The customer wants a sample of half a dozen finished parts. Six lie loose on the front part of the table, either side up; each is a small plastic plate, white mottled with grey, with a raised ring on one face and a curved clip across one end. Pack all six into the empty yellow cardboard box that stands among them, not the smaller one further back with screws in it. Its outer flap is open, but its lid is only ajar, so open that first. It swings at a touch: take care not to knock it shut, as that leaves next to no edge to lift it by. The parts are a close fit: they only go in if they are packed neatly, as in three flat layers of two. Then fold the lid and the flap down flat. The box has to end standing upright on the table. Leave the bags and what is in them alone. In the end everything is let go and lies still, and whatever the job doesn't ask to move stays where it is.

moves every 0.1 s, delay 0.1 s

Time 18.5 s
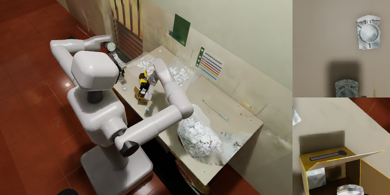C556 R497763440461592508410461516029e544685361 L455777481523594474423501436041e370694467

R494523500 L501510495
R497515500 L500505497499500501476
R498510500 L500503498499500501476
R499505501500501500514 L500502500500500501483
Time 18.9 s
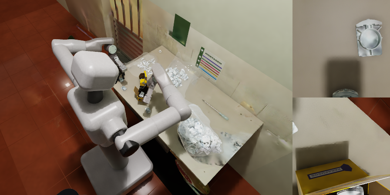C556 R495771439460591507410460516029e544692362 L456781479522594474423500437030e372694468

R500503501500501500506 L500501500500500500492
L499501500500500500492
L499501500500500500492
hold
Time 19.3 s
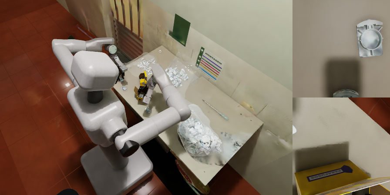C556 R495772439460591507410459516034e544693362 L456781479522594473422500437026e372694468

hold
R501496500 L499494499500500500475
R501492500 L499487499
R502478500 L507474496500503498490
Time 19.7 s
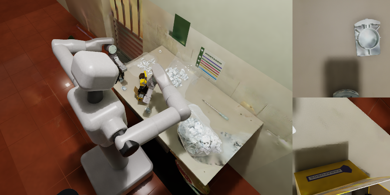C556 R495771439460591507410459516034e544691362 L455780479521594473423499437026e372694468

R502467500 L514464493501506496490
R506458497500500498500 L526464483502512493490
R510455493500501497500 L534469475502517491490
R520463484499504494500 L540469467502523490490
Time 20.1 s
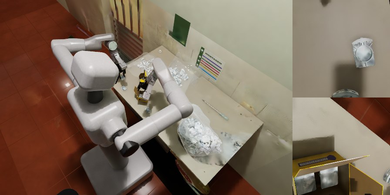C556 R495756438460591507410459518034e545681359 L463767473524593471414506449026e374693469

R527474475498507492500 L543468465503525489490
R534492465496510490500 L546470463504525488490
R538503460495511489500e514490464 L547474463504524487490
R540512457495513488500e515500462 L545476463504524488490e535500515
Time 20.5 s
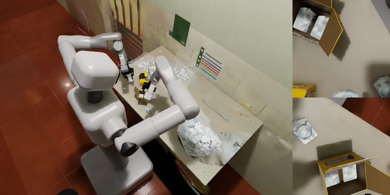C556 R508752426474596506409473531034e548670349 L480757459527590467404522481026e384691475

R536515458496514490500 L543477464504524488490e537502514
R535520456495513490507 L539485467502521490490
R536521456495514490507 L535491474501518491490
R531520460495513491506 L525495483500512494490
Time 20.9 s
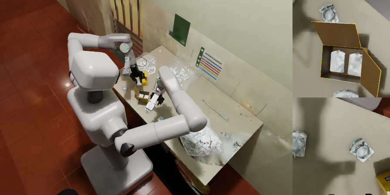C556 R523759410489599504414489550040e553670337 L496751447530587462407536510026e397691480

R527519464495512492500 L517497489500507496490
R518514477497509494500 L509498495500503498490
R510511486498506496500 L504498497
R504505493499503499500 L501497499
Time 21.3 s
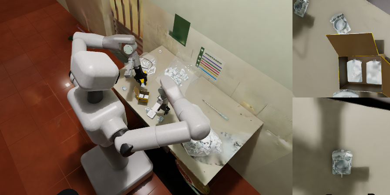C556 R531765401498600501420498560041e554670330 L500751445530587460409539516026e402690481

R501502496e498494501 L501497499
Re498493502 L501497499
L501497499
hold
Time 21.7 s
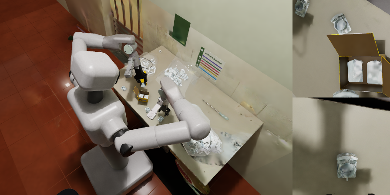C556 R531766400499600500421499562041e554669330 L500750444530586460409539516026e402690481

hold
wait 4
R498506498 L501505498
R496512497 L502511495
R495523494499500499500 L503524488
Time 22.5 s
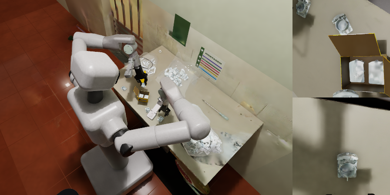C556 R531767400499600500421499562041e554670330 L501751444531586460410540516026e403691481

R494530493 L504533483
R493529494 L503536482
R495525496 L502534484
R497517498 L500529490
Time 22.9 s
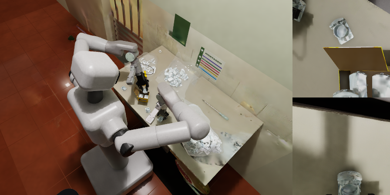C556 R530776398500600500421500562041e555674332 L504762439531586460410540516026e406693482

R499512499 L499524494
R500507500500501500475 L500517498
R500505500500501500475 L499513499
R500502500500501500482 L499508500500500501514
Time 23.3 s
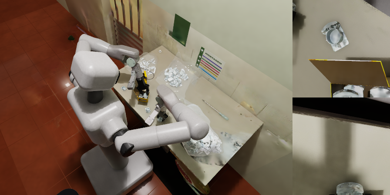C556 R529780397500600499421500562026e555676333 L504770436531586460410539516026e409696482

R500501500500501500492 L499505500500500501506
R500501500500500500492 L499502501500500500505
R500501500500500500492 L499502501
L499502501
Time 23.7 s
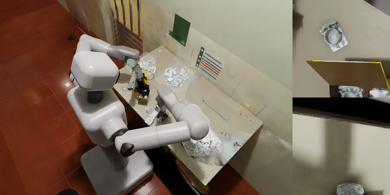C556 R529780397500600499422500562026e555676333 L504770436530586460409539516032e409696482

L499502500
hold
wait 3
R500494500 L500496501
R500487500 L500491501
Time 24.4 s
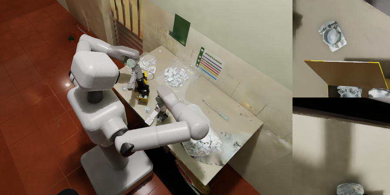C556 R529780397500600499422500562026e555676333 L504771436530587460409539516032e409696482

R497472506502498501490 L499477501
R494461512503496502490 L499464501500499500500
R489460523504492504490 L491460508501493502500
R484465532506489506490 L482462514501489504500
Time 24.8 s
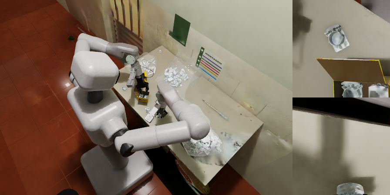C556 R526770399496600500419497559026e554672332 L502762437529587460408537514032e406694481

R479465539507488507490 L467474523500482507500
R477462539506488508490 L457485530500477509500
R475469544507488509490 L450501532499474511500
R473477549507488509490e496514530 L449510532498473512500
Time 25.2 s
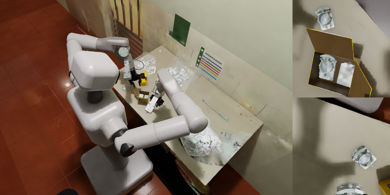C556 R517757413484598506412483544026e552669339 L487754446528590468404525488032e391691478

R471483546505488509490e495521534 L449520531497472512510
R470484542504487510490 L451524530496471511510
R473491538503488509490 L456525525496473510508
R476497536503489508490 L461523523495476509500
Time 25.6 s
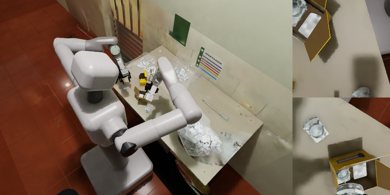C556 R506750430470595509409469526026e549675351 L468762458525593474414509450041e374693469

R482501526502492506490 L473516515496484506500
R487502517501495504490 L483511510498490504500
R494500508 L493505504499496502500e497494498
R497499503 L498502502e500494500
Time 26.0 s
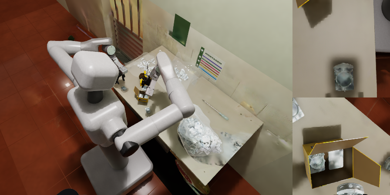C556 R500750439463593507409462517026e545680360 L458768463523594475425500433042e367693464

R499498501e501505500
hold
hold
hold
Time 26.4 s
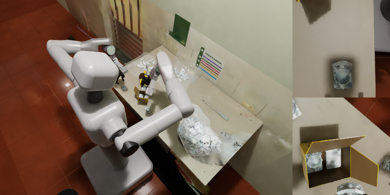C556 R499750440462592507409461516026e545681360 L457768464522594474426499433042e367692464

hold
hold
hold
hold
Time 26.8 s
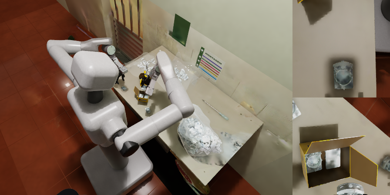C556 R500750440462592507409462516026e545681360 L457768464523594475426500433042e367692464

hold
hold
R499506500 L502505497
R497511500 L505510494
R493524500 L507519489
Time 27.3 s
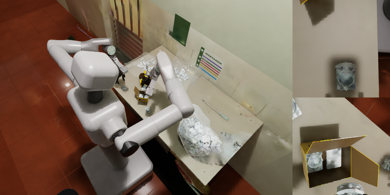C556 R500752440463593507409462516026e545684360 L459769464524594475426501433042e368692465

R489533499 L509525485499499501500
R486536498 L507525486
R487534498499499502490 L504522489
R490527499 L501515493
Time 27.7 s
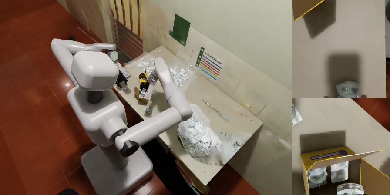C556 R498763440463593507409462516026e545691361 L463777460524594475427501432042e372693468

R493522499 L499511495
R495514500 L499507498500500500475
R497510500 L499505499500500501475
R498505501500500500514 L498502499500500501482
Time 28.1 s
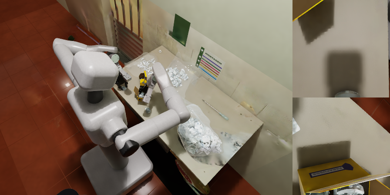C556 R496771439462592507409461516026e544697361 L463781459524594475427500432026e373694469

R498502501500500500506 L498501499500500501492
R498500501 L498501499500500500492
Re500495502 L498501499500500500492
L498501499
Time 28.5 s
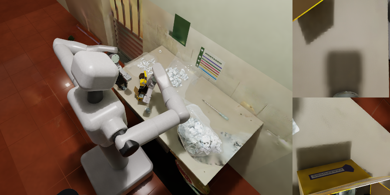C556 R495771439461592507410461516032e543698362 L463781458524594475427501432026e373694469

hold
hold
hold
hold
hold
